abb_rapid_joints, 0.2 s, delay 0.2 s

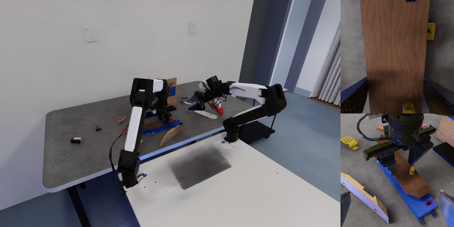R joints 12 40 31 -27 -41 -27, 208 -146 170, 45 75 -49, 86 -51 0, 87. L joints -48 128 111 -71 -1 -139, 301 -21 47, -1 0 -100, 100 4 -1, 54. Camera -577 430 666, 75 -43 -49, -50 -87 0
T_ROB_R: MoveAbsJ [11.5,40.1,30.9,-26.8,-40.7,-27.5], vmax, fine, tool0;
T_ROB_R: g_MoveTo 87.5;
T_ROB_L: MoveAbsJ [-48.1,127.6,110.7,-71.0,-1.1,-139.5], vmax, fine, tool0;
T_ROB_L: g_MoveTo 54.0;

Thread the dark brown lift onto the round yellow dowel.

T_ROB_R: g_MoveTo 88.2;
T_ROB_L: MoveAbsJ [-48.1,127.5,107.7,-67.6,-1.3,-139.0], vmax, fine, tool0;
T_ROB_L: g_MoveTo 13.0;
